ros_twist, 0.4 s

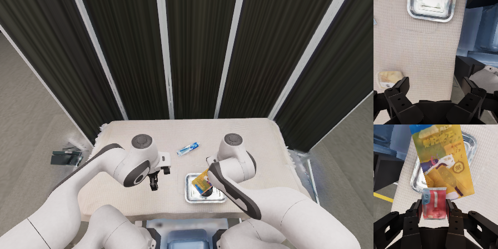R 288 -182 229, 0 -1 -100, 93 37 0, 37. L 240 151 284, 0 0 -100, -99 -16 0, 85. Camera -84 -8 1099, 63 1 -78, 1 -100 0

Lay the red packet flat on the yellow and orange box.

right_twist: {linear: {x: -0.006, y: 0.066, z: -0.005}, angular: {x: 0.01, y: 0.00, z: 0.13}}
right_gripper: {position: 0.000}
left_twist: {linear: {x: -0.001, y: -0.001, z: -0.001}, angular: {x: 0.00, y: 0.00, z: 0.01}}
left_gripper: {position: 0.085}
